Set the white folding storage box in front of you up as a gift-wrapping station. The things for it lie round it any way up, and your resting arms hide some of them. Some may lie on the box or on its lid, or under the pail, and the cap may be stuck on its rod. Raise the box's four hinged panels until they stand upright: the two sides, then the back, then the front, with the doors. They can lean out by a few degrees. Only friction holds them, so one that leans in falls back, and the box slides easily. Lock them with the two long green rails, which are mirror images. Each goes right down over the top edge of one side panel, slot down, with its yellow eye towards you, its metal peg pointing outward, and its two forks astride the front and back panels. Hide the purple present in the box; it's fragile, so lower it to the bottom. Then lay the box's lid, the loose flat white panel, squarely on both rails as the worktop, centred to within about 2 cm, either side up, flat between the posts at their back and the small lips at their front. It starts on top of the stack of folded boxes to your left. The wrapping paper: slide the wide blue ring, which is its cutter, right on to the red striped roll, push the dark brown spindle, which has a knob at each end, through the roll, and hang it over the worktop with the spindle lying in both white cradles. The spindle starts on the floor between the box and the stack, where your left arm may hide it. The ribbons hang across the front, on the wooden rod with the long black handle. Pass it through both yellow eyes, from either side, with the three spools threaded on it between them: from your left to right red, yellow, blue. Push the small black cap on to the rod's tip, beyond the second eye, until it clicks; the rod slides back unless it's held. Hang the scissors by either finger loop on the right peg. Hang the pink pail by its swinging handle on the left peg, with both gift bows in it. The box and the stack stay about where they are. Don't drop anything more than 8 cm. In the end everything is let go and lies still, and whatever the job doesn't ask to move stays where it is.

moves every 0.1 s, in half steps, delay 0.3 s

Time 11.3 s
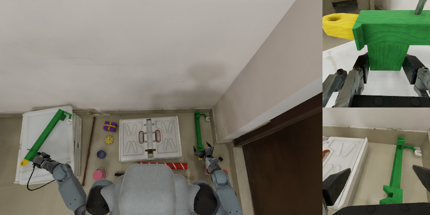C568 R577833312478555580596500527102e598747172 L289819288412533535538502593046e411781192

L494502502
L497498503
L497492503
L498492505
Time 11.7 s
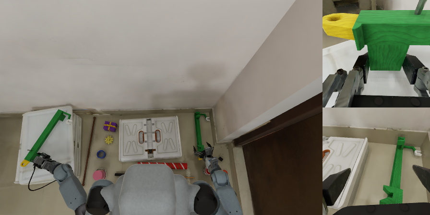C568 R577833312478555580596500527102e598747172 L288822288412533534537501593046e411782193

L498490505
L497490503
L500490504
L500490504
L499492503
L499492503
L500492504
L500492504
L499492503
L497492503
L497496503503498501490
L494502502
L494506502
L494506502
L497504503
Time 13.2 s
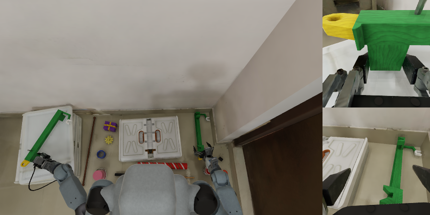C568 R577833312478555580596500527102e598747172 L287823288412532534536501593046e411782193

L498504505
L497500503503500503525
L497496503503500501525
L499496503501500502522
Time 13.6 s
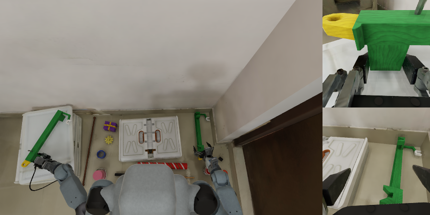C568 R577833312478555580596500527102e598747172 L287825287412533533535500593046e411783194

L501498502500500500507
hold
hold
hold
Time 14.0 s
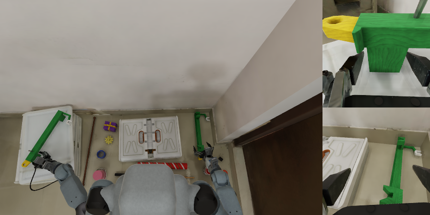C568 R577833312478555580596500527102e598747172 L287825288411531534535500593068e411783195

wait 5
L522480492
L544460481
L563462485497504499500
L569472491497508497500
L573480494496508495500
L544490496497504497500e498474462
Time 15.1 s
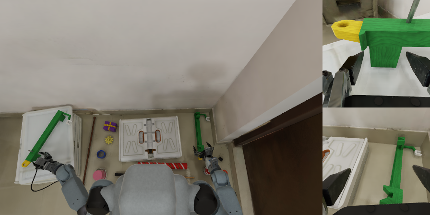C568 R577833312478555580596500527102e598747172 L292821286411532534535500593069e415782191

L545496506496508495500e486468463
L562504511490514491500
L577510512489516489500
L550502507495510493500
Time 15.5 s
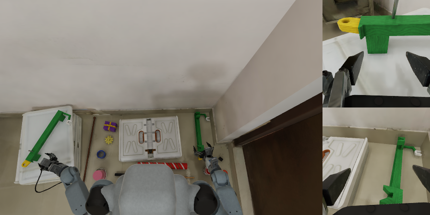C568 R577833312478555580596500527102e598747172 L304818285414536536539501592069e419778182

L549504505495510493500e488470473
L563508508492512490500e484464468
L574508510489514489500
L548502509493510494500
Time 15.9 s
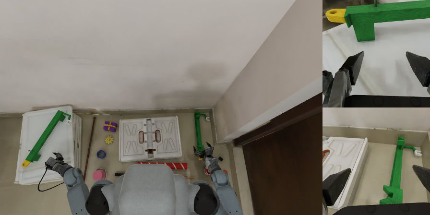C568 R577833312478555580596500527102e598747172 L316819286420543541547503588069e419773176

L548502508493510494500
L564510506490512491500e483468477
L576508508491514488500e477462474
L550504507493510492500
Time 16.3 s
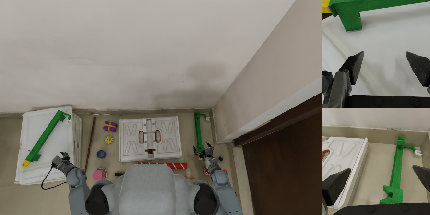C568 R577833312478555580596500527102e598747172 L326820288425550544553505585069e418768172

L549504505493510492500
L563506508492514490500
L574508510491514488500e471466485
L548504508495510493500e465468492
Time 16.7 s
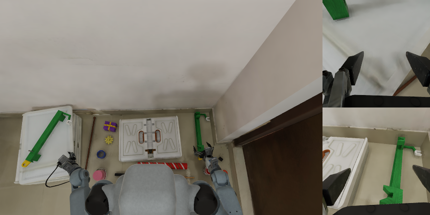C568 R577833312478555580596500527102e598747172 L338822289432558546560506580069e415763168

L548504508493510494500
L563512504490512491500
L577510512491514488500e473478497
L549506505495510493500e467474498
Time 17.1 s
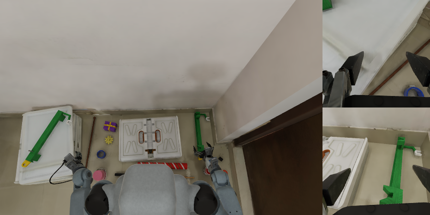C568 R577833312478555580596500527102e598747172 L350823290440564548566506575069e411758166

L547508506495510493500
L562518505494510489500
L574518508493514488500e465482509
L547512506495510491500e455476511
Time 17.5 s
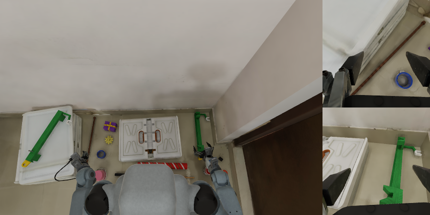C568 R577833312478555580596500527102e598747172 L361825292448570549572505569069e407755166

L546512504495508493500
L562520505494510489500
L576522508492514486500e460490519
L545512506495508493500e454482520
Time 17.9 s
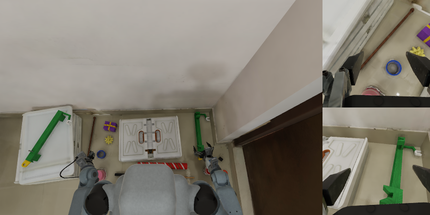C568 R577833312478555580596500527102e598747172 L373828293457576549577503563069e401752167

L544512505495508493500
L563520502493510488500
L573520507493514488500e462498529
L547512506495508493500e456488530
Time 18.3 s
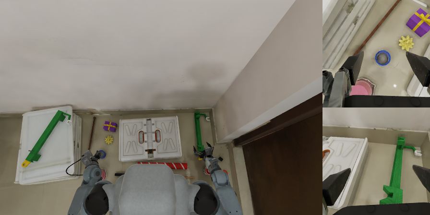C568 R577833312478555580596500527102e598747172 L385832294467581548582499558069e394750171

L545512506495508493500
L562518506494512489500
L571522507493514488500
L544514505495508491500e464496535
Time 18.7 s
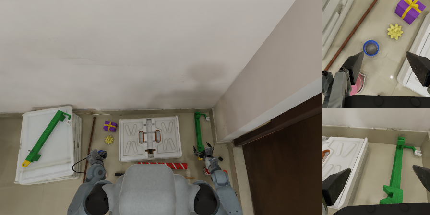C568 R577833312478555580596500527102e598747172 L396835295476585546585496552069e389750175

L544514505495508491500e457494540
L557520504495510491500
L570524504493512488500
L544516503495508491500e476506537
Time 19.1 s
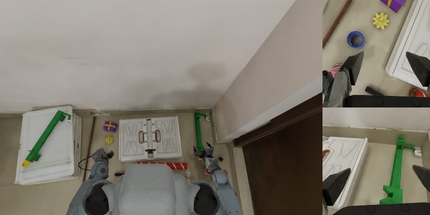C568 R577833312478555580596500527102e598747172 L408838296486589544588491546069e384752181

L543514505495508493500e469504544
L558520506493510492500
L570524505491512488500
L543516505495508491500e483508539
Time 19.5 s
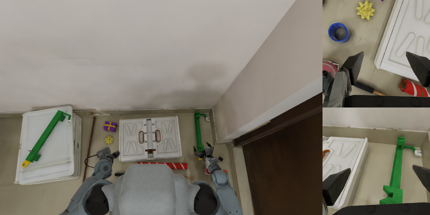C568 R577833312478555580596500527102e598747172 L420842297495591541591487540069e380754188

L543516505497508493500e480504542
L556520507495510491500
L572524505492512486500
L543514505495508493500e490512540
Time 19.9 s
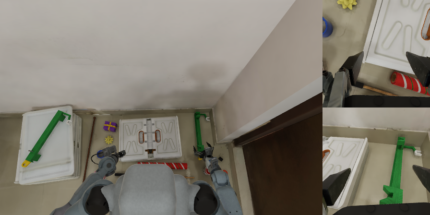C568 R577833312478555580596500527102e598747172 L431845298504593537592482535069e378758196

L543516505495506493500e485508546
L558520506494510489500
L569524506493512488500
L544516505495508493500
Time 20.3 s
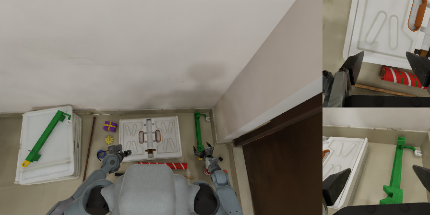C568 R577833312478555580596500527102e598747172 L442848299513594533593477529069e378762203

L544516505495508491500e492510548
L557520504494510489500e492512559
L563524508494512489500
L544516505495508493500
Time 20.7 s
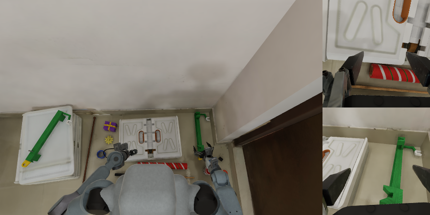C568 R577833312478555580596500527102e598747172 L454851300522594528593471524069e380767210

L543516505495506493500e502512544
L557520504492510490500e503514559
L567524507491512488500
L543518507495508493500
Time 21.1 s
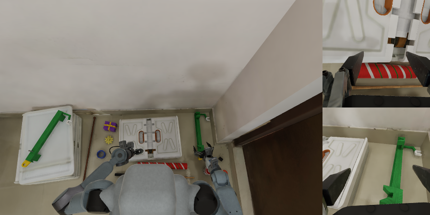C568 R577833312478555580596500527102e598747172 L465855301530593522592466519069e381771219

L543518505495508493500e504506545
L553520504494510489500e505506558
L552520506495510491500
L542518503495506493500
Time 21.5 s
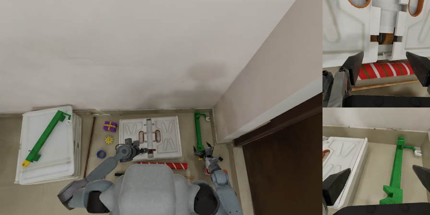C568 R577833312478555580596500527102e598747172 L477858302538591516591460514069e383775228

L525510503496502495500e498494539
L518510502497504497500e489488545
L517512504499506498500
L524510502499504496500
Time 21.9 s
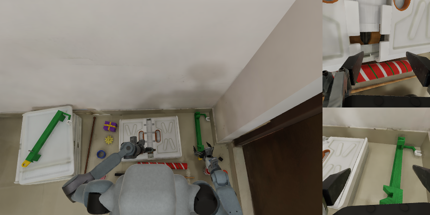C568 R577833312478555580596500527102e598747172 L486860302544589511589455510069e386777235

L519510499497502497500e499494532
L514508503497502497500e493488539
L508508503
L510508503499502498500
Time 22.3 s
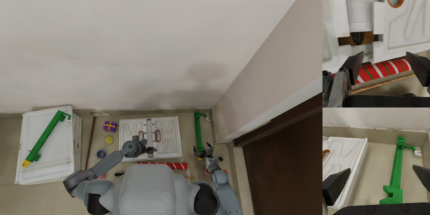C568 R577833312478555580596500527102e598747172 L491862303547588507588453509069e386776242

L513508501e499494526
L509506501499502498500e495488532
L503504501
L498504501
